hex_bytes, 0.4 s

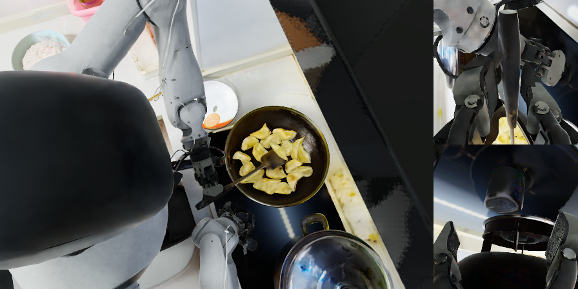R 76 959 20, 33 91 23, -80 15 58, 94. L -15 831 76, 27 35 -90, -44 88 21, 17. Camera 1026, 0 96 27, 100 0 0

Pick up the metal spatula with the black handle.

8008008008008008003737EF84283E7AD7D2821FFF
